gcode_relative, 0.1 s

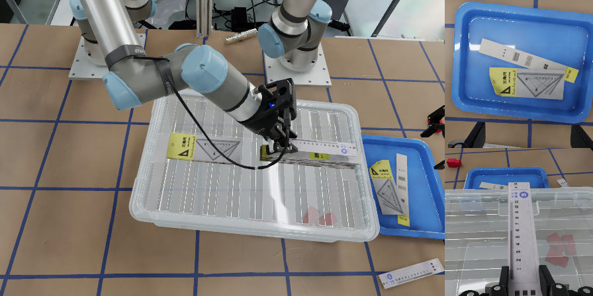R 525 215 250, 7 70 -71, 99 -10 -1, 34. L 532 577 226, 0 0 -100, 100 0 0, 88. Camera 870 7 830, -49 6 -87, 2 100 6

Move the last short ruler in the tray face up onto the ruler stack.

T1 G91 G1 X0.0 Y0.0 Z0.0 A0.0 B0.0 C0.0 S0.5
T2 G91 G1 X0.1 Y-0.1 Z0.4 A0.0 B0.0 C0.0 S87.4
